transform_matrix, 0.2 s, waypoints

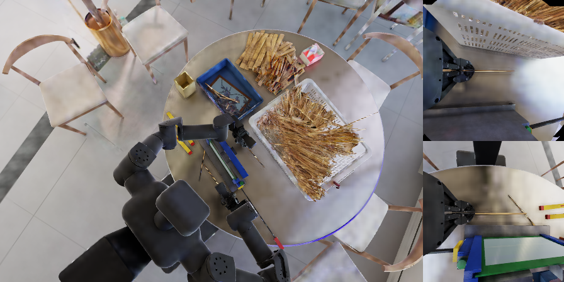R 231 -84 47, 1 30 -95, 100 -4 0, 5. L 505 64 51, 10 -40 -91, -99 -1 -10, 5. Camera 182 -24 1450, 13 16 -98, 78 -62 0
right matrix: 0.041 0.999 0.010 0.231 0.953 -0.042 0.300 -0.084 0.300 -0.002 -0.954 0.047; gripper: 0.005
left matrix: -0.036 -0.995 0.095 0.505 -0.916 -0.006 -0.401 0.064 0.399 -0.101 -0.911 0.051; gripper: 0.005

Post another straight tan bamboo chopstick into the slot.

right matrix: 0.042 0.999 0.010 0.231 0.953 -0.043 0.298 -0.083 0.299 -0.003 -0.954 0.047; gripper: 0.000
left matrix: -0.037 -0.995 0.098 0.506 -0.916 -0.006 -0.402 0.065 0.400 -0.104 -0.911 0.053; gripper: 0.000
